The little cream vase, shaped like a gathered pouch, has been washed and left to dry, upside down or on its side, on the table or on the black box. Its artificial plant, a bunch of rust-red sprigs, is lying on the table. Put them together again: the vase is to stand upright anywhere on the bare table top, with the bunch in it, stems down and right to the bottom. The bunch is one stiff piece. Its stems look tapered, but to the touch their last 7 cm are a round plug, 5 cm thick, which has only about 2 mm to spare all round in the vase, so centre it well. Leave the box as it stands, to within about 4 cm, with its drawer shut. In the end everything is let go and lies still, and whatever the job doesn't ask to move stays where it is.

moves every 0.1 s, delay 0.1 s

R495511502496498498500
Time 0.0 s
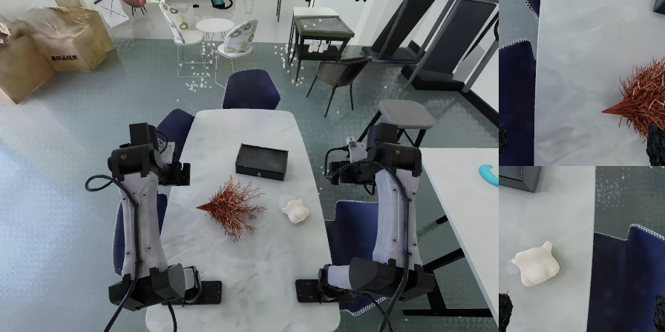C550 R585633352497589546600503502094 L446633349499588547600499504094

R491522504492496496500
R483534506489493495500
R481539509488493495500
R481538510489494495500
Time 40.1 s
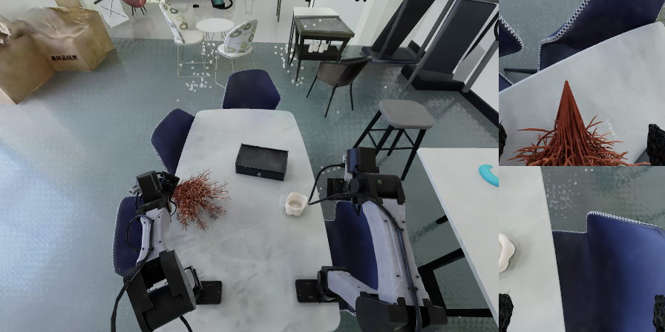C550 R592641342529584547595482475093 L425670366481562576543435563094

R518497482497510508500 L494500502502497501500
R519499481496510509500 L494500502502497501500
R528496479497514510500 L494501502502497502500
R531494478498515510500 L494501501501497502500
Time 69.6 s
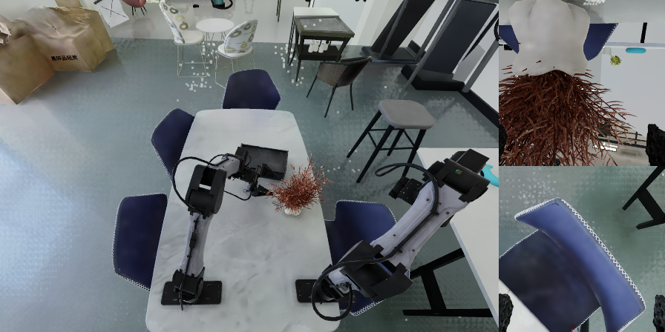C550 R630633325535589529568497427093 L536682375594522475526500597093

hold
hold
hold
hold
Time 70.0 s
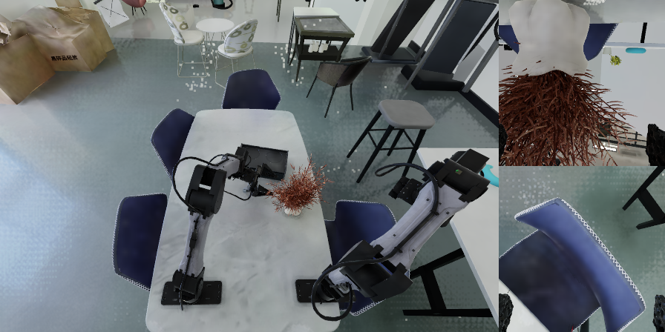C550 R630633325535589529568497427093 L536682375594522475526500597093

done
